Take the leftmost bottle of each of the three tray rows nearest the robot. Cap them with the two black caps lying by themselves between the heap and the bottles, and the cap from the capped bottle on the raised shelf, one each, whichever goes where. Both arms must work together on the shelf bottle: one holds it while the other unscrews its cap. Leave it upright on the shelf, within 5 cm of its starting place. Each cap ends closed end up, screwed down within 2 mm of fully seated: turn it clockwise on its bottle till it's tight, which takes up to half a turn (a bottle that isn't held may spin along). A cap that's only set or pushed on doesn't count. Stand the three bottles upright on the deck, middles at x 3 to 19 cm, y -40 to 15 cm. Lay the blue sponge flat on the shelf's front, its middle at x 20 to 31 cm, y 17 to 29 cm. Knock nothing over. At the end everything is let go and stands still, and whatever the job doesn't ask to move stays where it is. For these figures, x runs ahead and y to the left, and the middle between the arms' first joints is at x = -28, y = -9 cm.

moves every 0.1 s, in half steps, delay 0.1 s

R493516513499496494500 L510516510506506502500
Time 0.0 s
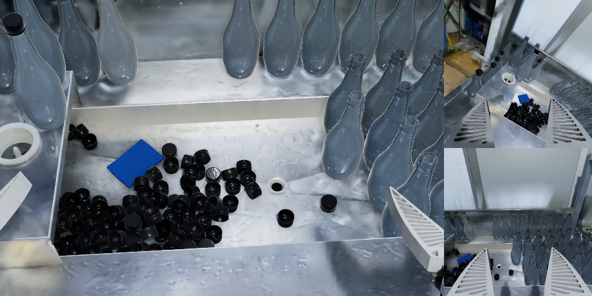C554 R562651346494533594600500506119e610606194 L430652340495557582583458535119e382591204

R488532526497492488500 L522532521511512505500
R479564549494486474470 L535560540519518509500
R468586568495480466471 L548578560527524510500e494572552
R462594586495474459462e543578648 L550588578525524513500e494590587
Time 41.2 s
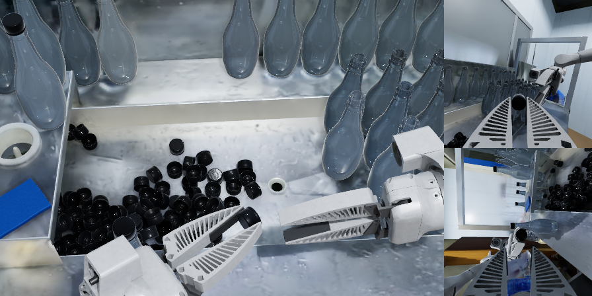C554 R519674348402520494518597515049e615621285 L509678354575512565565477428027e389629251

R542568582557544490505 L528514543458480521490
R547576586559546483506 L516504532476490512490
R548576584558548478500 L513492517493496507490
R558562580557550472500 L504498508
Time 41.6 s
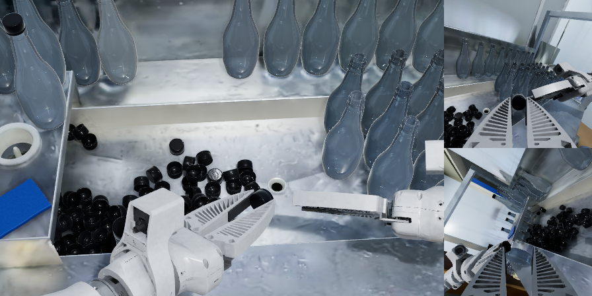C554 R527688367409524533538581545056e621621270 L512681360567532567575470440027e387627255

R569552572555550468500 L503496502
R588536556549552464500
R599522547545554461500e501514431
R608514539539554457500e495520439
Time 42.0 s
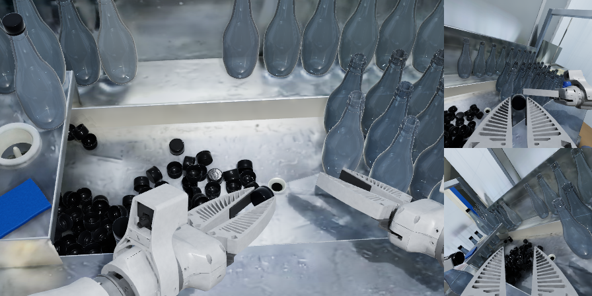C554 R545695383436525573574547549056e623622257 L513681360566533567575471441027e388627256

R609524527530556455500
R600518526523552455500
R593506533519550460500
R567506524512536469500
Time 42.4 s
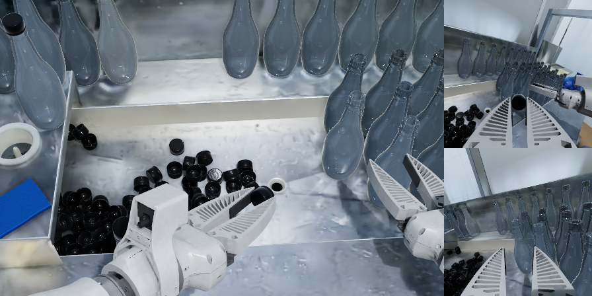C554 R564698389472524593596514525056e621627251 L513681360566533567575471441027e388627256

R544508515505524476500
R523504509502512487500e487518493
R504498505e491512491
R498506496
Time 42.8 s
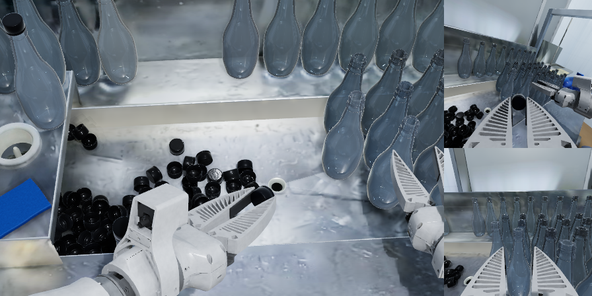C554 R573698392490523597600500510056e618631250 L513681360566533567575471441027e388627256

R496506495
hold
hold
hold
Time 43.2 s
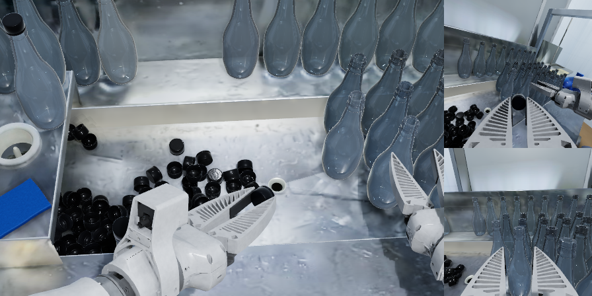C554 R572699392490523597600500510056e617632250 L513681360566533567575471441027e388627256

hold
R498502513
R497506525
R496506546499500502500
R495508561
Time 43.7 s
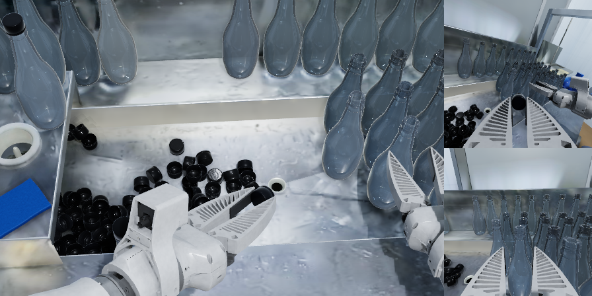C554 R572701394490524597599500511056e615634251 L513681360566533567575471441027e388627256

R497506562
R498506558
R497504538
R499500522
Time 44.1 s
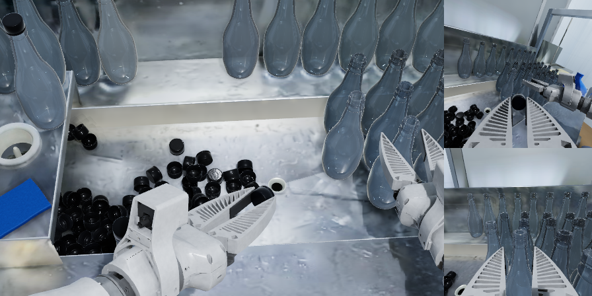C554 R571702405489524597599500511056e611638256 L513681360566533567575471441027e388627256

R500500510500500503460
R502500504499500502460
R503500502499502502464
R502498501499502502468
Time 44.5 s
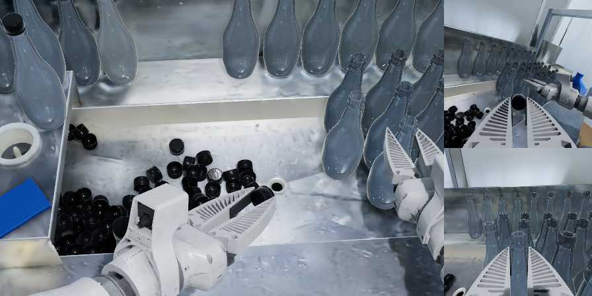C554 R571703406489524597599500511034e610639257 L513681360566533567575471441027e388627256

R500498503500502503468
R500498503502502501468
hold
hold
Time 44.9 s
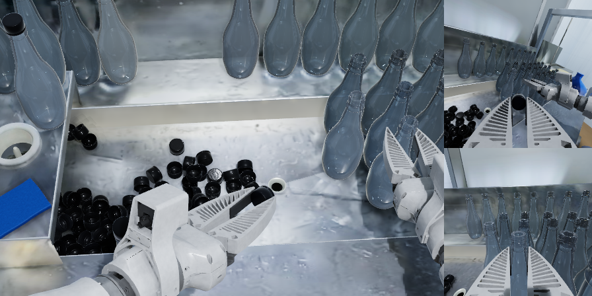C554 R570703407490524597599501510034e610639257 L513681360566533567575471441027e388627256

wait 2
R495488496
R489476495
R461470486501494496490
R442468478503490492490
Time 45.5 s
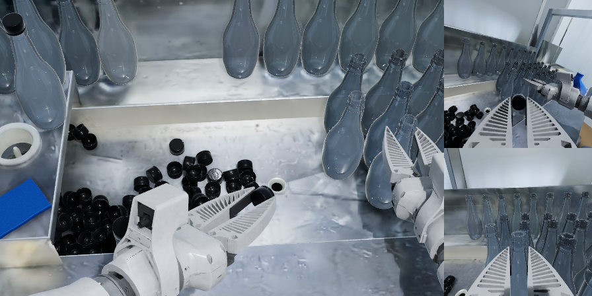C554 R568700405490524597599500510034e611639257 L513681360566533567575471441027e388627256

R410478467508482486490
R390494457509476481490
R376506457512474477490e472530484 L503506512491498506490
R371506460516472475490e461538486 L507512525481494513490
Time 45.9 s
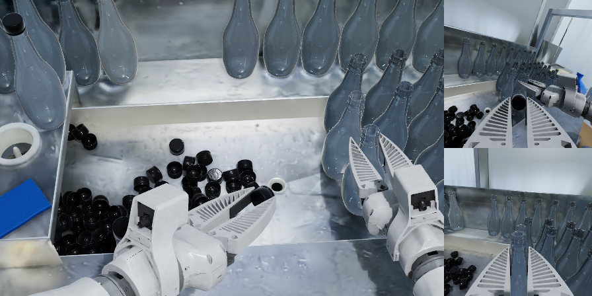C554 R547698398478520595595485525034e609640256 L513682361565536567576470442027e389627260

R375516471521470468490 L508510547468496526490
R379520483524468460490 L506510566459500537490
R402508506525474466490 L500496582461510543490
R424498516524478470490 L495488588463516545490
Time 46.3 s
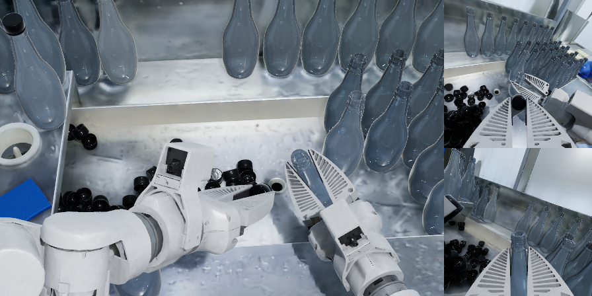C554 R524703393462513591581457540033e602646257 L512689369552569551583473452027e397625279

R454496516517486480490 L494480577475516534490
R476492512510492490490 L497474565485512524490
R490494507505498496490 L496488532492506511490
R493494503 L499488519e505470521
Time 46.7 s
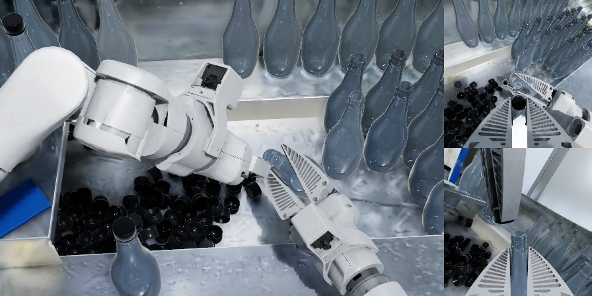C554 R518703395457510590574447541033e598648261 L511687380542584535583481448027e409616303

R494494501 L499498504e495484506
R499494502 L495498506
R499494502 L498500503
R499492502
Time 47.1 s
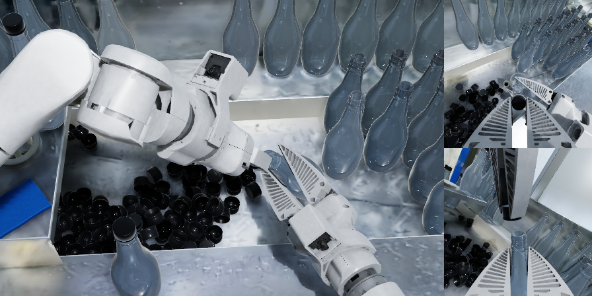C554 R518703394457510590574447541033e598648261 L511687380542584535583481447027e410613305

R499494502
R499496502
R499496502
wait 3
L503504507502500501505
L508506513
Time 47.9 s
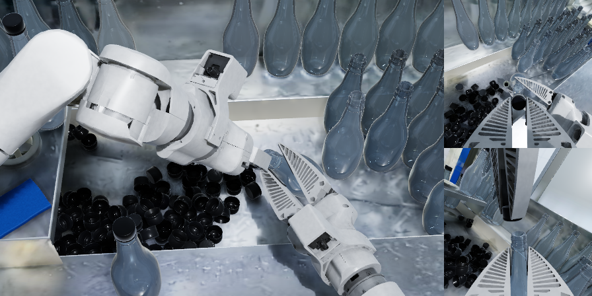C554 R518703394457510590574446541033e598648261 L511687380542584535583481448027e410612305

L512510521e510476520
L517512525e512470524
L509508536
L509514529502500501500
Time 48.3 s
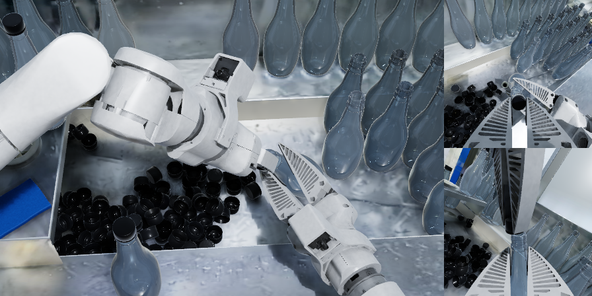C554 R518703395457510590574446541033e598648261 L514691384541584535583481448027e412610308

L515518516
L513520512
L509516509502504501500
L507512507503506502500
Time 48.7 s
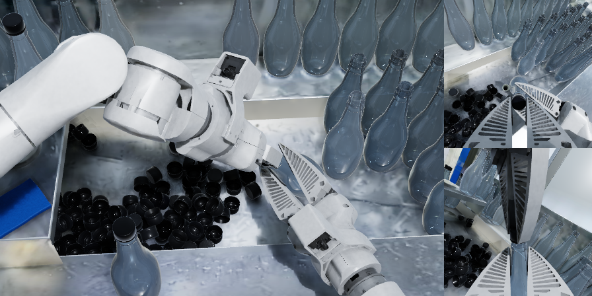C554 R519703395457510590573446541033e598648261 L516694386542584535582481447027e415609310

R496496499 L503508507511518508500
R492494497 L499504504517530515500
R488490496 L496500502525544520500e498448520
R486488495 L495498504530556524500e496434522
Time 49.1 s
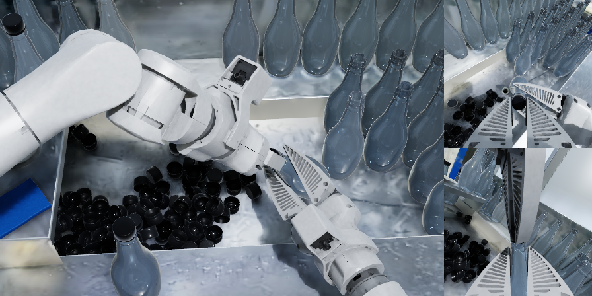C554 R520705395459512590573445541033e598648261 L518696387542583535571494429027e416604312

R486486495502496504490 L494492505528558526500
R485484497501496506490 L494494505530558527500
R486486495 L496492505531560525500
R488486496 L498492506531560525500
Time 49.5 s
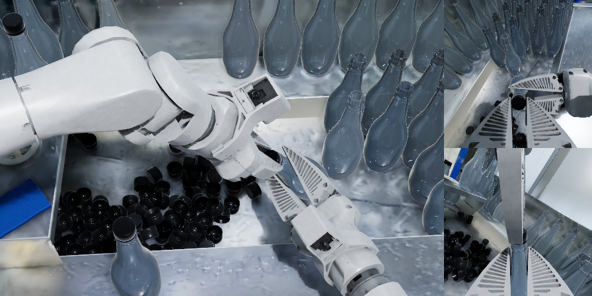C554 R519705395458512590573445541033e598648261 L517696387542584535533522408027e416593316

R491488499 L498490506528554523500
R493490500 L499492504526550522500
R494492498 L499492504518536516500
R496494499 L499494504513526512500
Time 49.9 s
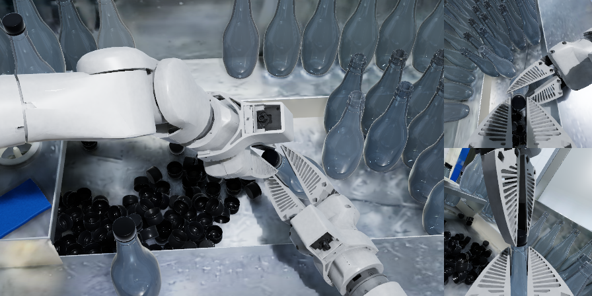C554 R519704395457511590573446542033e598648261 L516696387542584535496540408027e417584318

R496496499 L500496503508514506500
R496496499 L500498503e498504499
R497496500
R496498499
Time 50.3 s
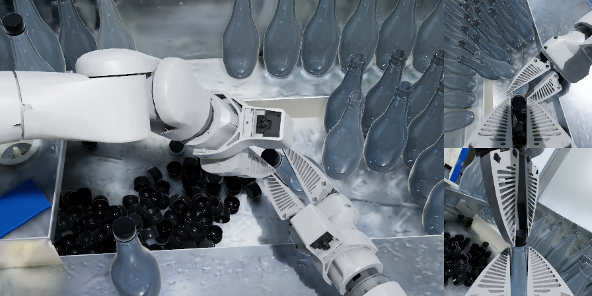C554 R519703395457510590574446541033e598648261 L516695387542584535490542410027e417583318

R496498499
R496498499
R496498499
R496498499
R496498499
R496498499
R496498499
R496498499
R496498499
R496498499 L500500500505508504508
R497498498 L500500500510516507500
R497498498 L499498502515530513500
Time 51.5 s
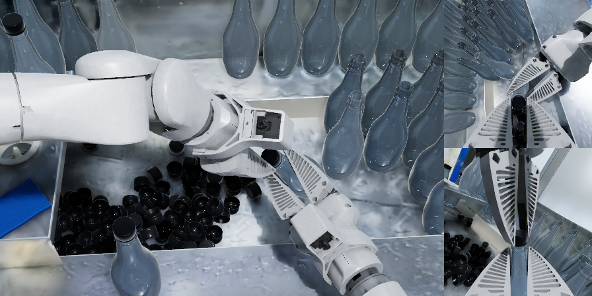C554 R519703395457510590574446541033e598648261 L516695387542584535484545412028e418581318

R496498499 L499498502521542518500
R496498499 L499496502526550522500
L500496500528554523500
L500496500527556524500
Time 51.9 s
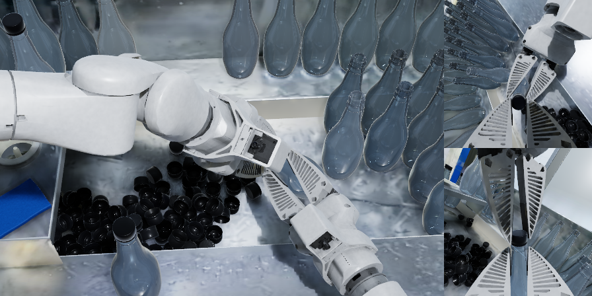C554 R518703395457510590573446542033e598648261 L516695388542583536450554433028e419576319

L502496501527556524500
L502496501528556523500
L502498501528556523500e515482503
L503498500525548520500e513486502
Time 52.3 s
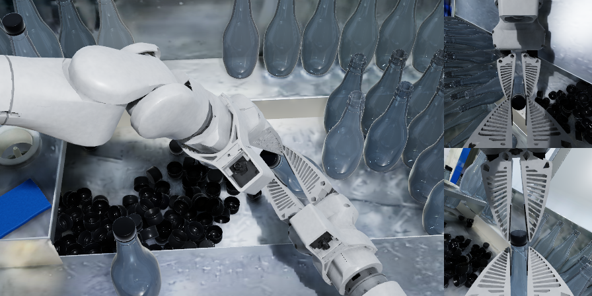C554 R518703395457510590574447542033e598648261 L516695388542583535421553470028e422571320

L501500498519540519500
L501498498512524511500
L500496497505512506500
R503504500 L500498497502504501500
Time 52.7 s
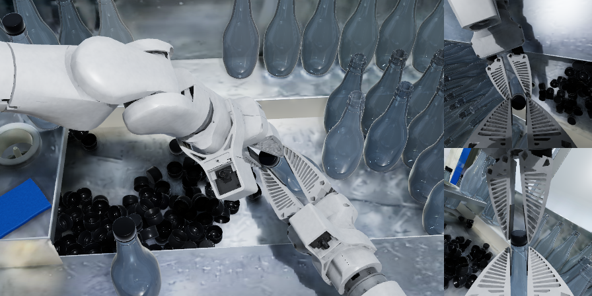C554 R518702395456510589574447542033e598648261 L516694388542584535413548490028e424569320

R504504501 L501498496498498499500
R504504501 L501498496
R504506501 L501500496
R504506501 L502500497
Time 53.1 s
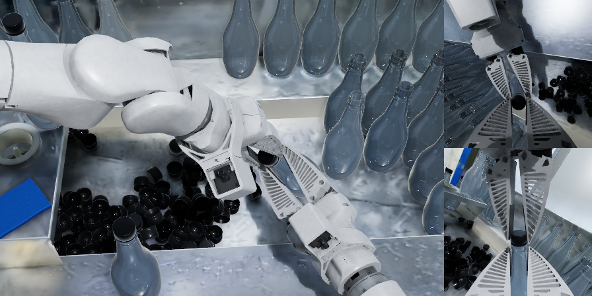C554 R517702394456509589574447542033e598648261 L516694388542584535413548489028e424568320

R504506501 L502500497
R504506501 L502502497
R504504501 L502502497
R503504500 L502500497
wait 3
L501500498500502500522
L500500497500502500522
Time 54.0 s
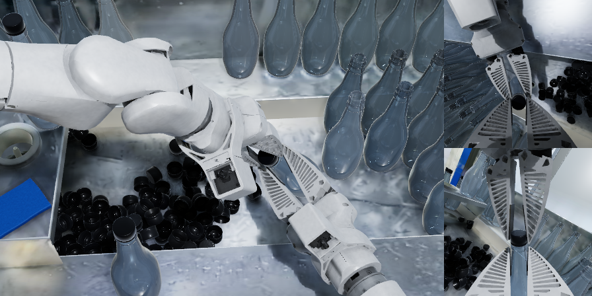C554 R518702395456510589574447542033e598648261 L516694388542584535413548489036e424568320

L499498502500500500513
L498498503
L492484497
L486472492
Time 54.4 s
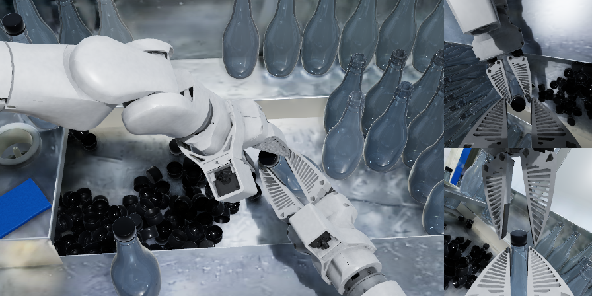C554 R518702395456510589574447542033e598648261 L516693386542584534413548489049e422567319

R491490489498498503490 L472448484
R483482475495496506490 L461432479503500502500
R463464446488492516490 L441416482507508510500
R448450422482488521490 L429412485510516517500
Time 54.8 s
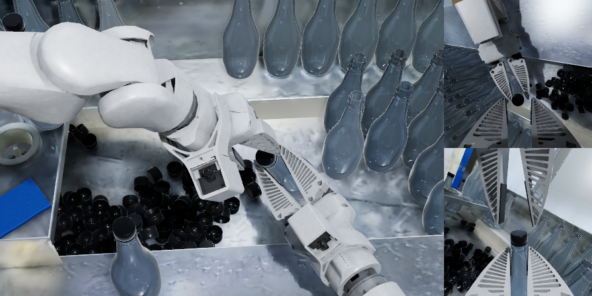C554 R514698390454510588575452545033e602645259 L508683381540585534411545491049e415558314

R432440399477484525490 L409408493515532531500
R431438388473482527490 L395410495516542539500e463428449
R428442381467482528490 L386406497516546539500e463436446
R431448378466482527490 L380410495513546537500
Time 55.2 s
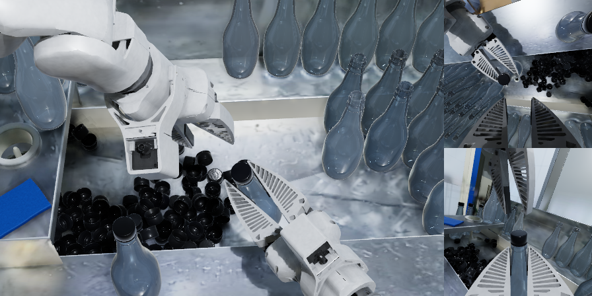C554 R503687373444515581577473558033e610639253 L492668378530590533405526516049e409546306

R439472394471484523490e525474466 L377408492509542531500
R451492410474486518490e510488465 L378402491507540527500
R470518439482492511490 L393414491506532522500e458478445
R479528460490496507490 L407424492505528516500e461492452
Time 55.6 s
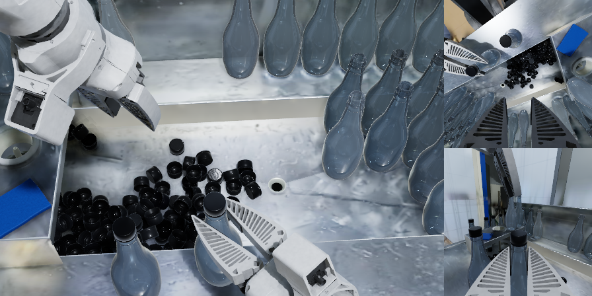C554 R492682353434521572573497568033e615634248 L467648375519593531412502548049e402536295

R489522485495498504490 L435458490502518511500
R491512491 L459474495503510507500
R495504494 L482484501
R495502494 L492494501
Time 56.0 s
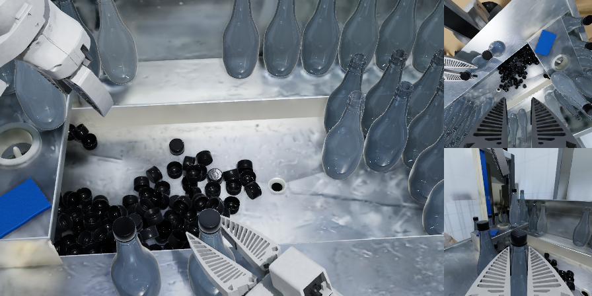C554 R491685352433521571573500568033e614635246 L457642373517594530417497556049e398535289

R495502494 L498498503
R495502494 L498498503
R495502494 L498498503
R495502494 L498498503
R496500495
R498500496
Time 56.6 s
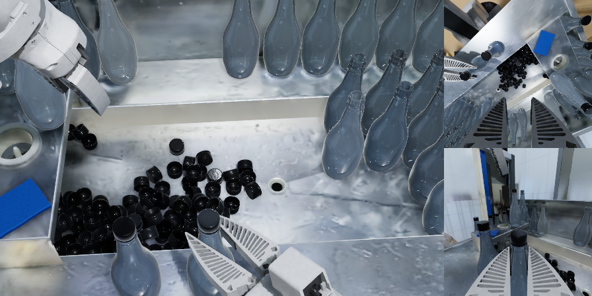C554 R491685352433521571573500569033e614635246 L457642373517594530418497556049e398535289

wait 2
R498500499500500500526
R500500500500500500526
R501502498500500500524
R501502498500500500505
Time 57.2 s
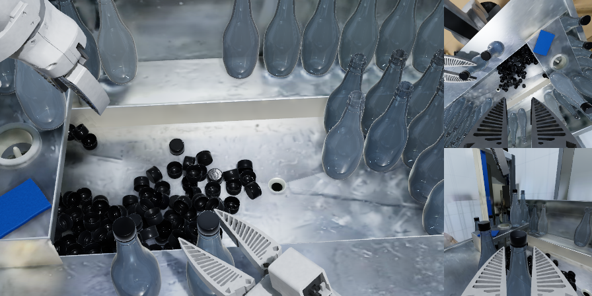C554 R491685351433521571573500569055e614635246 L457642373517594530418496557049e398535289

R502500497
R504500495
R515498486
R524492478
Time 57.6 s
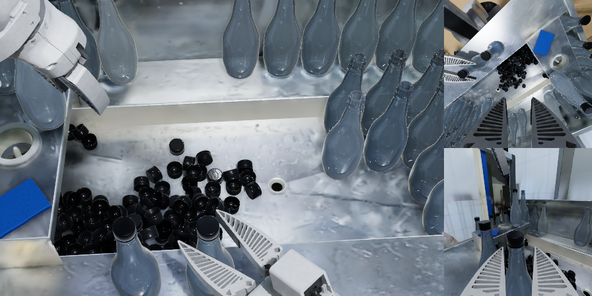C554 R491685350433521571572500569057e615634246 L457642373517594530418496557049e398535289

R531484471
R534474470500498500500
R510458497498494499500
R486450522497492498500
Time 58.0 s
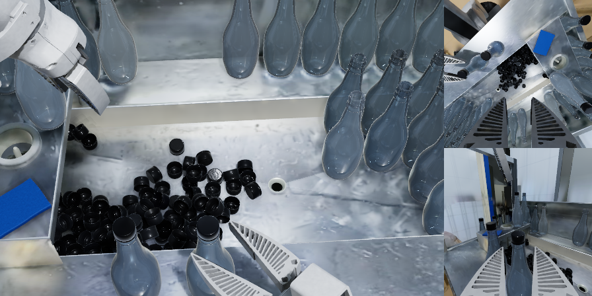C554 R496680345431522569571501570057e620629247 L457642373517594530418496557049e398535289

R451440561500488497500
R427438588501484498500e463550557
R412440604504484501500e436576567
R409456602503486502500
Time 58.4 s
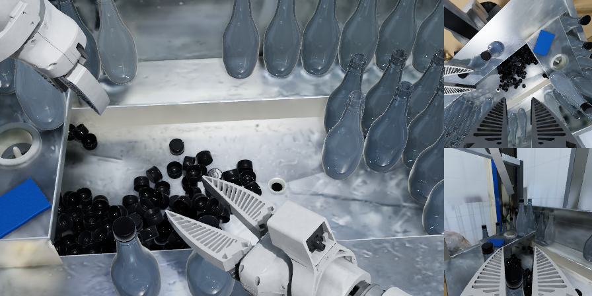C554 R483669359424522561563500578057e615633257 L457642373517594530418496557049e398535289

R406460609502488504500
R402458614504488505500
R401462613505488506500
R399464612505488506500
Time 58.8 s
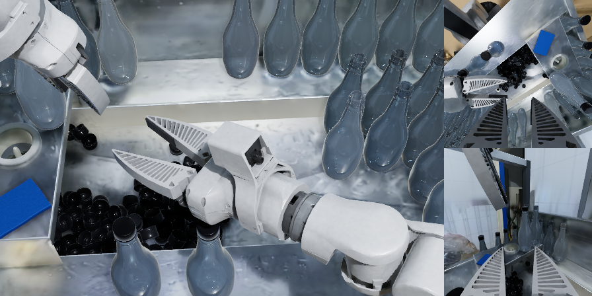C554 R464664379418519554555500583057e596644275 L457642373517594530418496557049e398535289

R397472611505490506500
R394476608505492506500
R398478599505492506500
R404478591505494506500e369482565
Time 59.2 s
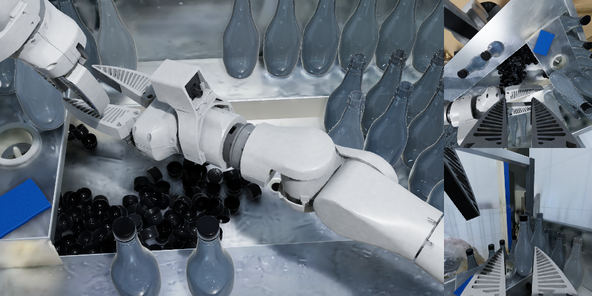C554 R444662399414515549549500587057e574646291 L457642373517594530418496557049e398535289

R429482567504496505500e395480545
R445484544501498506500
R474488526
R489492509
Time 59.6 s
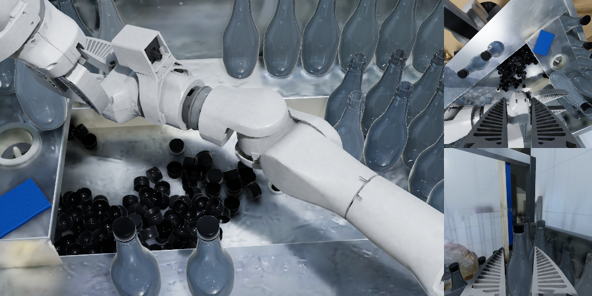C554 R433660409413512547548500588057e559643299 L457642373517594530418496557049e398535289

R498498503
hold
hold
hold
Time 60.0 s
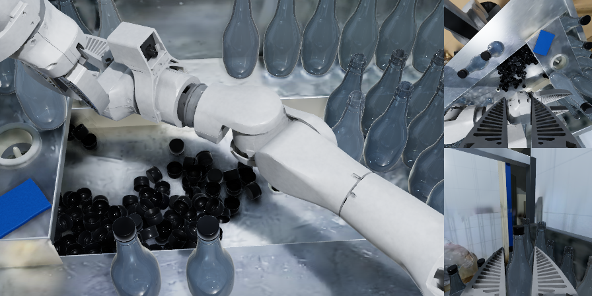C554 R433660409413512547548500588057e557642299 L457642373517594530418496557049e398535289

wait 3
R488500506
R475502514
R456502523
R444502529
R448498524 Le510486497
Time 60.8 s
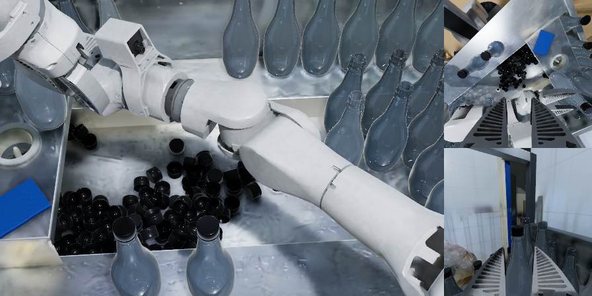C554 R426662414413513547548500588057e548639302 L457642373517594530418496557049e398534289

R457494518 Le511484498
R475496511 L504492505
R486496505
R496498502500500500460 L498504499
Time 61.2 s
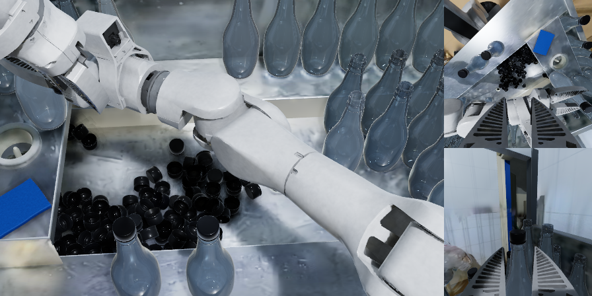C554 R420662416413512547548500588057e539634304 L457642373517594530418496557049e398533288

R497498500500500500460
R499500502500500500463
R500500500500500500467
R500500500500500500467
